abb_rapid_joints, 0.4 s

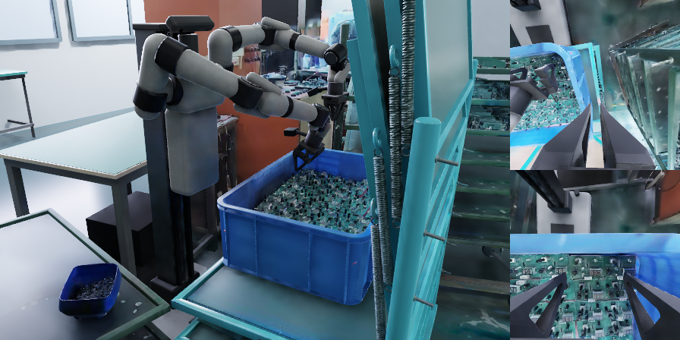R joints -64 -30 -86 -50 -3 -24 -78, 244 289 168, -37 0 -93, -7 100 3, 89. L joints -79 89 -74 -98 -107 -74 19, 278 460 313, 1 4 -100, 6 100 4, 14. Camera 916 -975 666, -54 77 -34, 82 57 0
T_ROB_R: MoveAbsJ [-63.5,-29.5,-85.5,-49.7,-2.6,-24.3,-77.8], vmax, fine, tool0;
T_ROB_R: g_MoveTo 88.7;
T_ROB_L: MoveAbsJ [-78.8,88.7,-74.1,-97.6,-106.9,-74.0,18.6], vmax, fine, tool0;
T_ROB_L: g_MoveTo 13.8;

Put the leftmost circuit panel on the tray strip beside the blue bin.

T_ROB_R: MoveAbsJ [-64.7,-31.5,-86.8,-48.6,-2.1,-23.3,-77.7], vmax, fine, tool0;
T_ROB_L: g_MoveTo 13.6;
